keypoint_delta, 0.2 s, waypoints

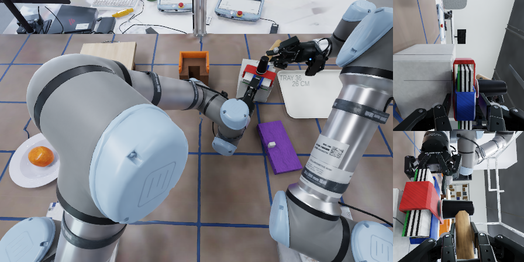R 264 532 619, -99 -1 -17, 1 -100 1, 25. L 221 593 544, 47 0 88, 0 -100 0, 47. Camera 725, -1 87 49, 100 1 0

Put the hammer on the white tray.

R500505505501447494505498499 L500500500500504500500495500
